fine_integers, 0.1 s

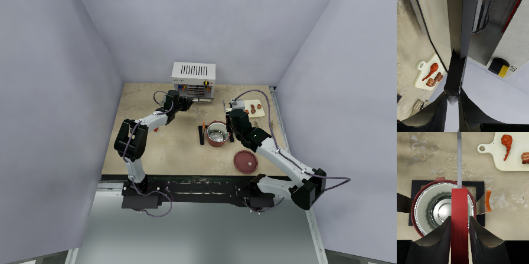R 302 -150 233, 84 12 -52, 14 -99 0, 18. L 483 52 173, 79 -38 -47, 50 -2 86, 14. Camera -156 20 979, 47 -1 -88, 1 -100 2
30209,-15048,23309,-26792,-1805,-14951,1808,48345,5212,17270,16703,12953,5614,1388

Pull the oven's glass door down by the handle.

30203,-15033,23303,-26783,-1818,-14934,0,45467,5502,14145,17061,13382,5202,0
